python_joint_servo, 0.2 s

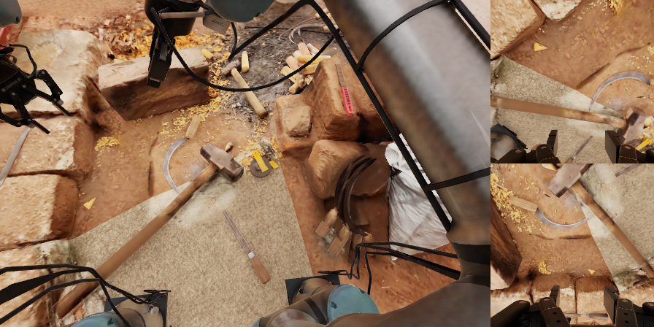R joints 104 -85 77 -89 -66 -73, 474 123 503, 0 42 -91, -100 2 0, 54. L joints 102 -77 82 -74 -109 139, 472 392 361, -26 -39 -88, 83 -55 0, 56. Camera 87 4 844, 45 -11 -89, -10 -99 7
right.servo_j([1.824, -1.491, 1.347, -1.552, -1.149, -1.271])
right.gripper.move(0.054)
left.servo_j([1.775, -1.339, 1.433, -1.299, -1.906, 2.421])
left.gripper.move(0.056)

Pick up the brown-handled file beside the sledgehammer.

left.servo_j([1.677, -1.467, 1.500, -1.380, -2.011, 2.050])
left.gripper.move(0.057)
